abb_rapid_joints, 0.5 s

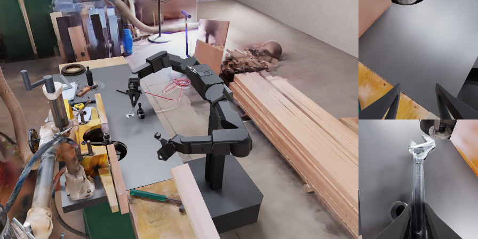R joints -55 71 66 -92 -70 50 30, 508 -290 113, 24 70 -68, 94 -35 -3, 19. L joints 56 -79 -65 104 82 -31 -49, 484 320 139, 29 -50 -82, -82 -57 6, 51. Torso joints 100. Base. Camera 825 1562 1249, -27 -78 -56, -94 33 0
T_ROB_R: MoveAbsJ [-54.6,71.5,66.0,-91.8,-70.3,50.2,29.9], vmax, fine, tool0;
T_ROB_R: g_MoveTo 19.0;
T_ROB_L: MoveAbsJ [56.0,-79.5,-64.8,104.3,82.2,-31.5,-49.4], vmax, fine, tool0;
T_ROB_L: g_MoveTo 51.5;
Set_torso [100.0];
Set_base [0.0,0.0,0.0];

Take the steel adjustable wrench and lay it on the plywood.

T_ROB_R: MoveAbsJ [-53.6,66.9,63.8,-98.5,-71.7,44.2,36.1], vmax, fine, tool0;
T_ROB_R: g_MoveTo 0.0;
T_ROB_L: MoveAbsJ [55.8,-74.6,-60.2,108.2,83.7,-31.6,-51.1], vmax, fine, tool0;
T_ROB_L: g_MoveTo 52.5;
